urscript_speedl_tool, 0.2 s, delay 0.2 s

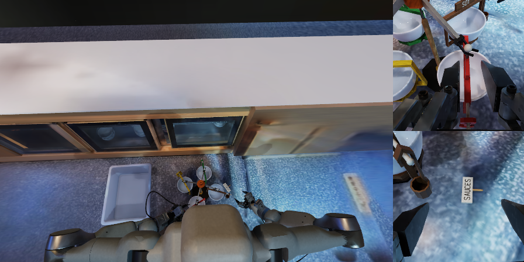R 305 1346 256, -44 70 56, 79 0 62, 78. L -34 1229 165, 70 56 44, 53 0 -85, 23. Camera 1508, 1 87 50, 100 -1 0

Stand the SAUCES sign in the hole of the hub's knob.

speedl(in_tool([-0.043, 0.007, 0.159, -0.07, 0.04, 0.10]), a=5) # right
rq_move(56) # right
speedl(in_tool([0.000, 0.000, 0.000, 0.00, 0.00, 0.00]), a=5) # left
rq_move(196) # left
